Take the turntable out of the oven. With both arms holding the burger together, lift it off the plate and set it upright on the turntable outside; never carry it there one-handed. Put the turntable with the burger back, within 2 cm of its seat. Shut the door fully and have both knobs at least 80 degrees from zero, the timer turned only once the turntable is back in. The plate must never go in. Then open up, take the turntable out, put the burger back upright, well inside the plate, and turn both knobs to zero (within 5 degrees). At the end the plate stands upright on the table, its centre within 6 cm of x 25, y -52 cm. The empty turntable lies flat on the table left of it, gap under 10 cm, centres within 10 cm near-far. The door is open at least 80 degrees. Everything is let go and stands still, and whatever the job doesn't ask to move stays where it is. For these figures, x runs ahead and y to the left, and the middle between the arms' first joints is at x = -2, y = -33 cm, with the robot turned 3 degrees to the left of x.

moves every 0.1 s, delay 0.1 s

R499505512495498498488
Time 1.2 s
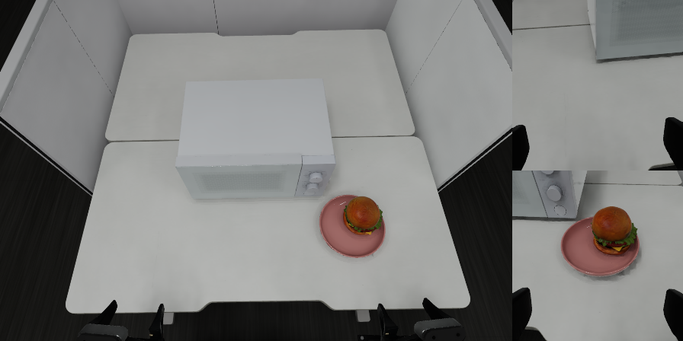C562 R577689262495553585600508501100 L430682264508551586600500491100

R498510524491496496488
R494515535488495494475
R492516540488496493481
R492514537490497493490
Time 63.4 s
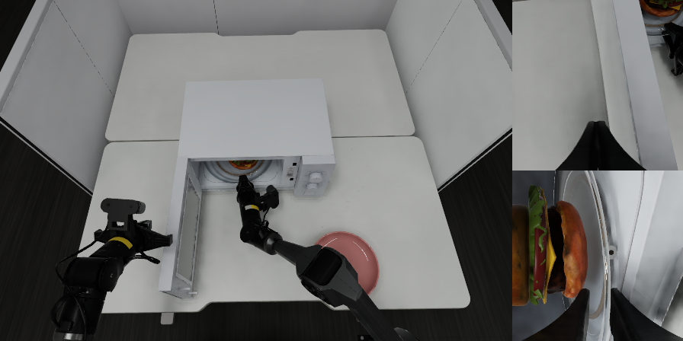C562 R483732363484538591502592461015 L431675309506581559599500490000

R504554485487498495500
R504551486488498495500
R506548481486498495500
R508544475484498494500
R509534469484498494500
R510524464485498494500
R508509461489499496500
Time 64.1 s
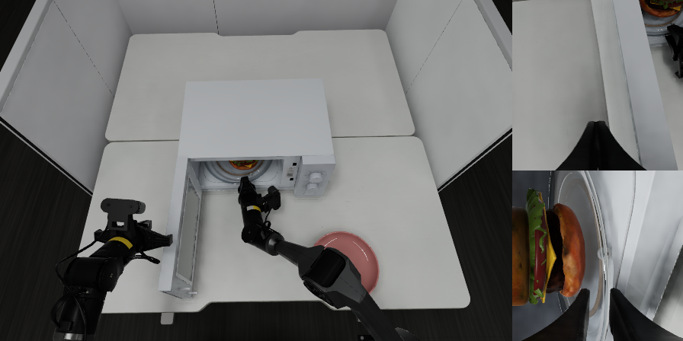C562 R485731361485543589503590457015 L431675309506581559599500490000

R506493460494498498500
R503484466498498500500
R502477473502499501500
R502489483
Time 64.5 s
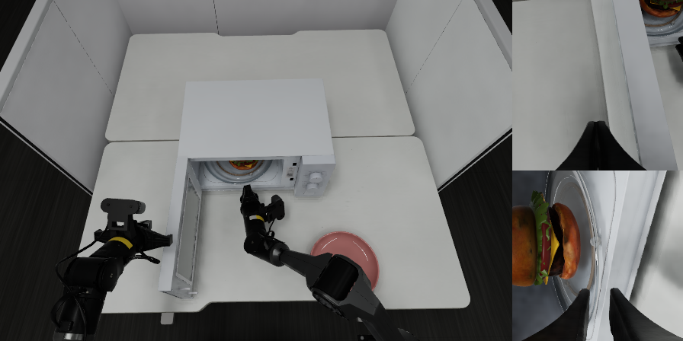C562 R487726350485547587504588453015 L431675309506581559599500490000

R501501489
R500510492497499499500
R500512493497499498500
R500512493497499498500
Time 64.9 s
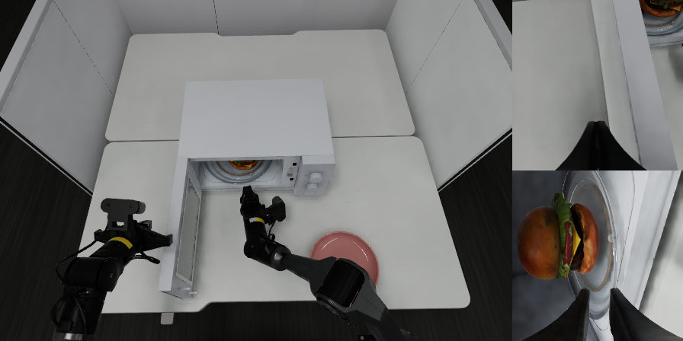C562 R487722349485544589502590456015 L431675309506581559599500490000

R500512493497499498500
R499511494497499499500
R499508496
R499506498
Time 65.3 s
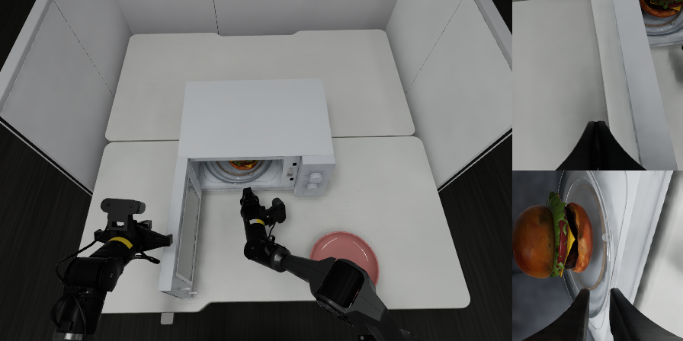C562 R487723348485545588504589455015 L431675309506581559599500490000

R499505498
R499504499
R500503499
R500502500
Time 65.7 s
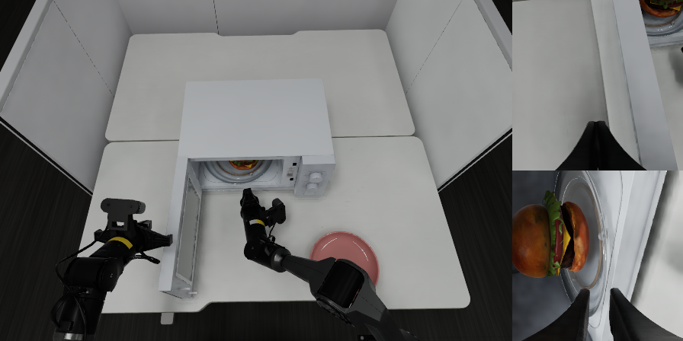C562 R487724347485546587503589454015 L431675309506581559599500490000

R500502500
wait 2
R512495499502500495508 L501512500
R525489498504499491508 L502525500
R536483497507499487516 L506529499
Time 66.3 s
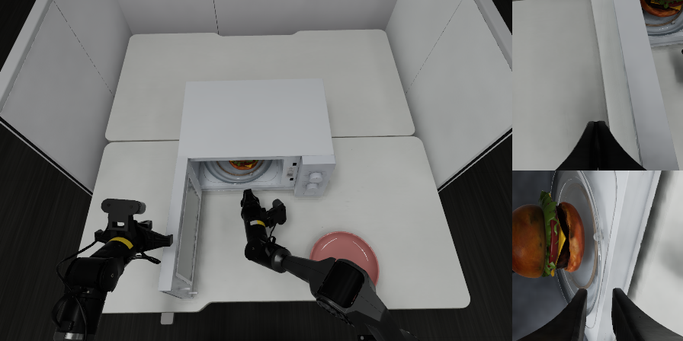C562 R489725346485548587506588453020 L431677309506581559599500490000

R542474500510499486513 L511525498501501500500
R540472503510499487507 L513517498
R541472502510499486512 L518509497502502500500
R542472500510499486512 L523503496502502500500
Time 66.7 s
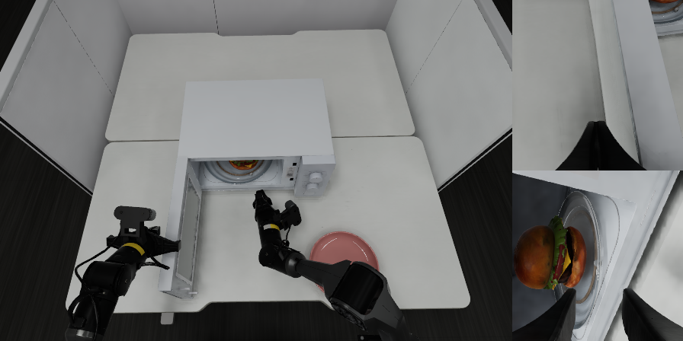C562 R500721343489545589521588458037 L434685309506581558599500489000

R540474500510500486506 L524499495502502500500
R540474500511500486510 L527498494503503500500
R541474499511499486510 L532499492502504500500
R540474499510499487506 L532500491502504500500
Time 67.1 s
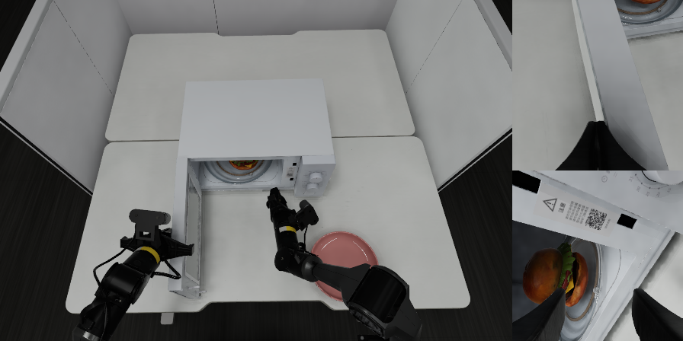C562 R512716341494540591535587464052 L443685307508580560599501485000

R541474499510499486500 L534501493502504500500
R542474499510500486500 L535503495501504500500
R541475499510500486500 L534503497501504500500
R542475499511500486500 L536502500501504500500
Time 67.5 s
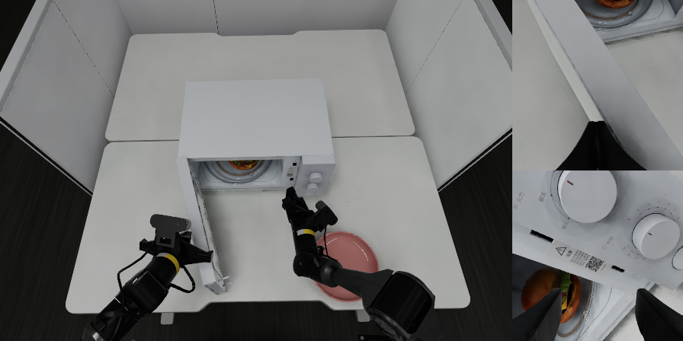C562 R525711339498534594549582471055 L455685305513578561598500479000

R543475500511500486500 L539499504502504500500
R541476501510501487500 L539497506503504500500
R534478502509501489500 L540496509503505500500
R529481502508501490500 L540496513503505499500
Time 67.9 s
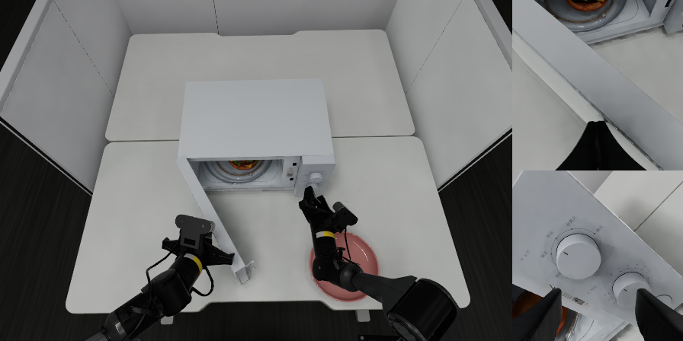C562 R538706338502528596560576477055 L468686305516577561597500474000

R525483502507501491500 L539496514503505499500
R517486502506501494500 L541495517504506498500
R509488502505501497500 L543494520504506498500
R504490502504500499500 L539493520504506498500
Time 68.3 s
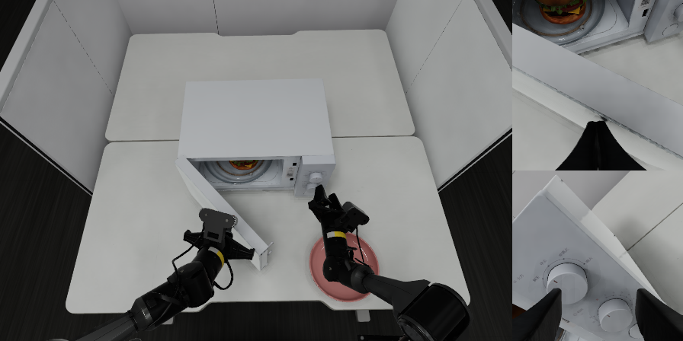C562 R544704338505524597566572479055 L479687310519576562595501469000

R503490501504500499500 L538493523504506498500
R503491501503501499500 L537493526504506498500
R504491501503501500500 L531494523503506499500
R503492501 L527494528503506499500
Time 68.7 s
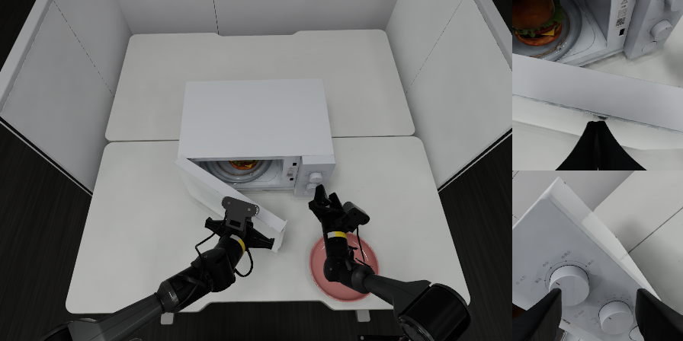C562 R544703338504523597567571480055 L492686317524574563593500464000

R503495501 L525494532502506499500
R501498501 L518495525501504499500
L517495525501505499500
L516495528501505499500
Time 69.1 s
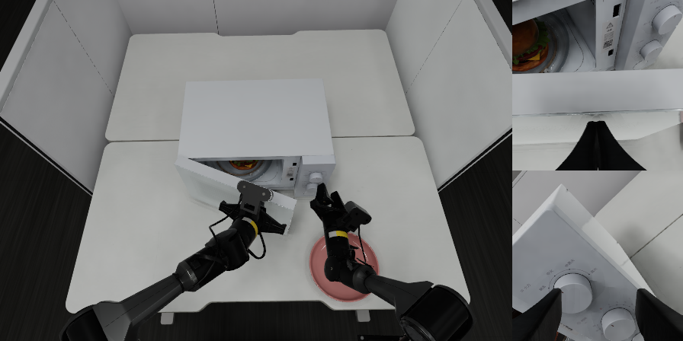C562 R545702338505521598567572481055 L499686326527573562591501460000

L515495531501505499500
L513495530501505499500
L512495528501505499500
L510494526501505499500
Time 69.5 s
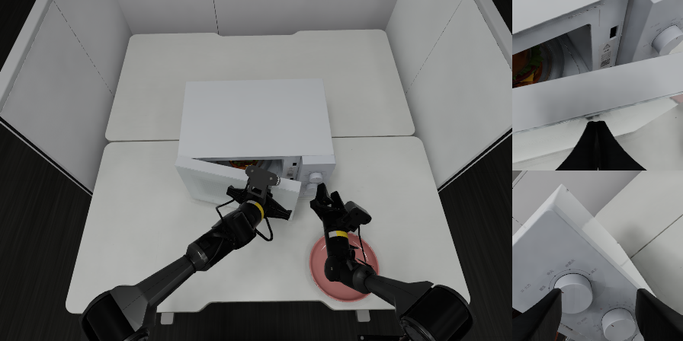C562 R545702338505521598567572481055 L503687335529574561590501456000

L509494524501504499500
L507494521501504499500
L506494519501503499500
L505494517501503499500
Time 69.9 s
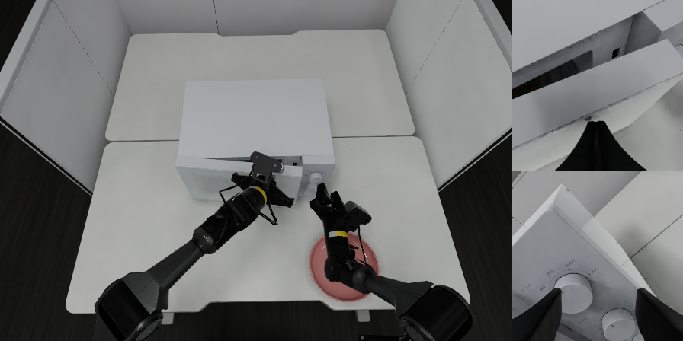C562 R545702338505521598567572481055 L506687343532573560588501452000

L504494517
L503493521
L500492526503501499500
L498491529505501499500
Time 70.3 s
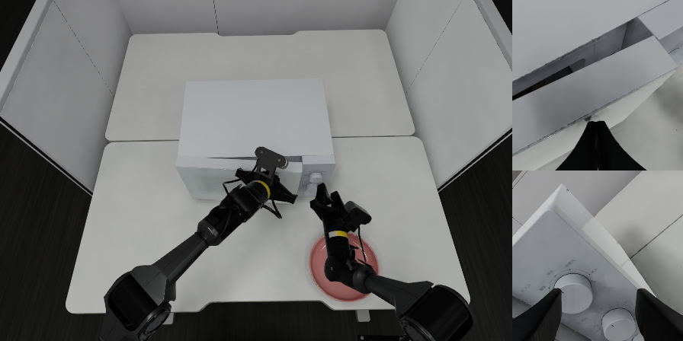C562 R545702338505521598567572481055 L508687345533576556586499449000

L497490530506500498500
L496489528507500498500
L494488529508499498500
L494488529508499498500
